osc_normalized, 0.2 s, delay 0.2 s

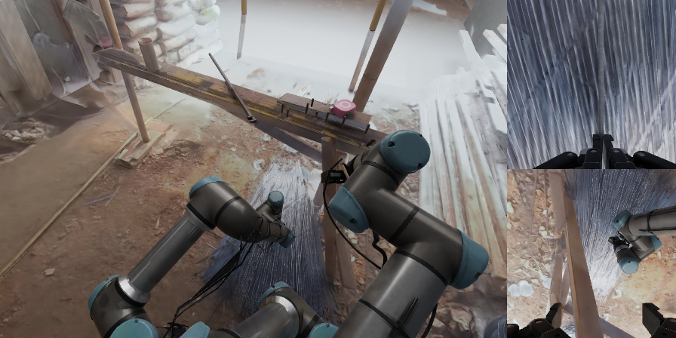R 378 -304 731, 50 0 -87, -2 100 -1, 87. L 604 -160 43, 5 -2 -100, 39 92 0, 6. Camera -88 -45 1284, 67 0 -74, 2 -100 2

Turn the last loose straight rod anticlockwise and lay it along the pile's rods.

[0.000, 0.000, 0.000, 0.000, 0.000, 0.000, -0.99, 0.014, -0.030, 0.009, 0.000, -0.001, 0.024, 1.00]
